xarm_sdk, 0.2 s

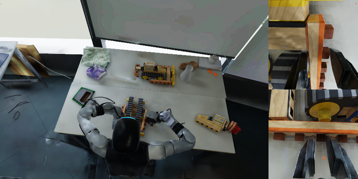R 243 -101 34, 10 67 -74, 99 -14 0, 13. L 237 76 24, 7 -9 -99, 14 99 -8, 28. Camera -153 -39 1107, 51 3 -86, 7 -100 0
right.set_servo_cartesian([242.8, -100.6, 33.6, 179.7, -42.4, 82.0])
right.set_gripper_position(136)
left.set_servo_cartesian([237.2, 76.4, 23.8, -175.6, 4.4, 172.3])
left.set_gripper_position(285)

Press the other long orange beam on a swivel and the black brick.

right.set_servo_cartesian([250.6, -90.8, 42.9, 177.7, -44.8, 84.8])
right.set_gripper_position(0)
left.set_servo_cartesian([237.8, 70.8, 25.7, -174.4, 4.3, 171.5])
left.set_gripper_position(0)
